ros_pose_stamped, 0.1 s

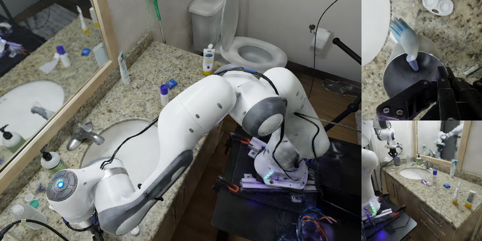R 519 489 127, 0 0 -100, -65 76 0, 5. Camera 213 603 1000, 19 -55 -81, -95 -32 0
pose: {position: {x: 0.5187, y: 0.4891, z: 0.1269}, orientation: {x: -0.348, y: 0.937, z: 0.000, w: 0.002}}
gripper: {position: 0.0053}

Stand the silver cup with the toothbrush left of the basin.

pose: {position: {x: 0.5206, y: 0.4993, z: 0.1024}, orientation: {x: -0.348, y: 0.938, z: -0.001, w: 0.000}}
gripper: {position: 0.0002}
